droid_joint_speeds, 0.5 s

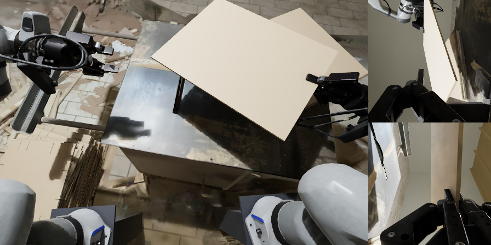R joints -62 4 6 -151 68 82 -65, 365 -382 244, 53 85 -2, 2 1 100, 6. L joints -97 -29 109 -135 -52 103 49, 434 156 262, -13 -98 -12, 4 12 -99, 70. Camera 76 2 676, 38 -5 -92, -6 -100 3

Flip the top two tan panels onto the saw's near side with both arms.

[0.12, 0.07, 0.11, 0.14, -0.16, -0.11, 0.04, 1.00, -0.23, -0.30, 0.17, 0.11, 0.06, 0.01, -0.02, 0.20]
